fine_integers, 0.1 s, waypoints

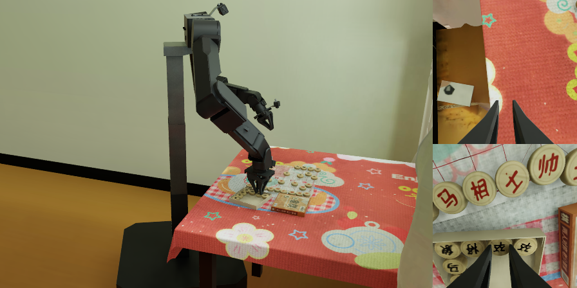R 303 -425 25, 2 2 -100, 72 -69 0, 19. L 472 104 111, 47 -31 -83, -54 -84 0, 16. Base. Camera -49 -1969 797, 11 93 -34, 99 -12 0
30282,-42472,2503,-28793,-12270,-359,1893,47232,10434,11113,27358,-8061,8379,1592,0,0,0

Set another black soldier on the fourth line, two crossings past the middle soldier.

29464,-43791,2427,-28770,-12192,-570,1921,47265,10442,11102,27409,-8106,8366,1590,0,0,4
